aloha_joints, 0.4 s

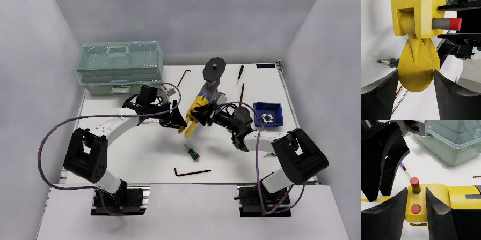R joints 29 88 30 63 -33 5, 310 -22 193, 47 88 7, 88 -47 -4, 26. L joints -25 89 58 -17 46 -28, 266 35 156, 11 -84 -52, -31 -53 79, 52. Camera -167 25 946, 50 2 -87, -1 -100 -2
[-0.435, 1.561, 1.015, -0.304, 0.809, -0.492, 0.63, 0.505, 1.531, 0.517, 1.102, -0.568, 0.093, 0.32]

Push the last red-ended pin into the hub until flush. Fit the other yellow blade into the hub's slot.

[-0.435, 1.561, 1.015, -0.304, 0.809, -0.492, 0.13, 0.502, 1.458, 0.541, 1.053, -0.563, 0.100, 0.32]
